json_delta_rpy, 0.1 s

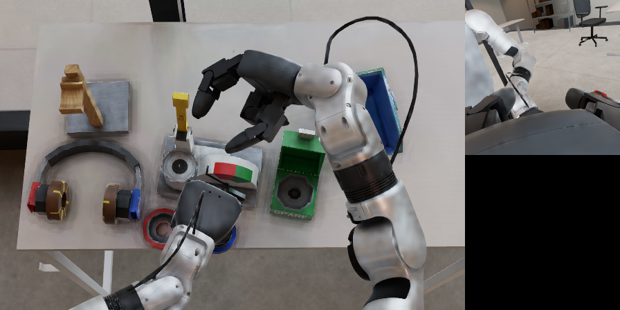R 347 14 276, -62 76 -20, 78 58 -21, 54, tips -28 53 130, -29 117 127, -56 47 56. L 278 21 40, 1 0 -100, 79 -62 1, 54, tips 14 46 127, 13 109 132, 44 34 51. Camera 39 1 1029, 34 -1 -94, -3 -100 0

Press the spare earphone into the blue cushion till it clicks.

{"right": {"grip": 0.62}, "left": {"position": {"x": -0.1, "y": 0.2, "z": -0.3}, "rotation": {"roll": 0.3, "pitch": 0.2, "yaw": 0.1}, "grip": 0.25, "thumb": {"thumb_x": -0.5, "thumb_y": 2.6, "thumb_z": -0.1}, "index": {"index_x": -0.5, "index_y": -2.0, "index_z": -0.1}}}
